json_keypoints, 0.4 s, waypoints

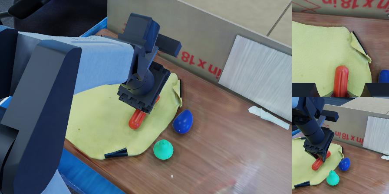R 308 83 22, 47 5 -88, 11 -99 0, 22. Camera 0 -162 591, 48 36 -80, 61 -80 0
{"arm": {"points": [250.9, 76.4, 127.5, 305.4, 103.5, 22.0, 310.1, 61.6, 22.0]}}

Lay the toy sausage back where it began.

{"arm": {"points": [233.9, 48.3, 185.5, 299.3, 61.9, 85.2, 300.1, 41.9, 85.0]}}
